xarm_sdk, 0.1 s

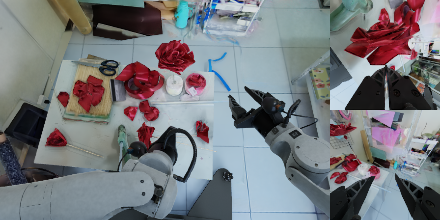R 540 -156 152, 78 44 -45, 49 -87 0, 59. L 382 37 109, 51 -15 -85, 82 -23 53, 2. Camera 269 41 734, 32 3 -95, 11 -99 1
right.set_servo_cartesian([540.2, -156.1, 152.1, 179.8, -63.4, 29.4])
right.set_gripper_position(614)
left.set_servo_cartesian([382.2, 36.5, 108.6, 148.1, 0.3, 74.1])
left.set_gripper_position(16)

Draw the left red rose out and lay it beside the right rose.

right.set_servo_cartesian([540.2, -154.8, 153.0, 180.0, -63.6, 29.4])
right.set_gripper_position(623)
left.set_servo_cartesian([360.1, 35.6, 86.1, 153.4, 3.0, 77.6])
left.set_gripper_position(0)
